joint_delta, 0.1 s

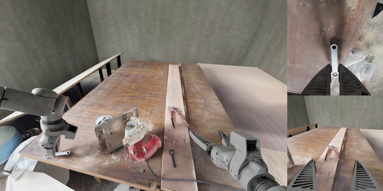R joints -142 4 8 -166 5 -25 8, 220 -247 190, 93 3 -36, 2 -100 -3, 119. L joints -51 71 156 -119 -7 54 -55, 231 489 26, -5 34 -94, -99 -13 1, 25. Base. Camera -116 26 604, 84 0 -54, -1 -100 0

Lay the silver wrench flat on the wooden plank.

L459496512494507486465490 B500500500
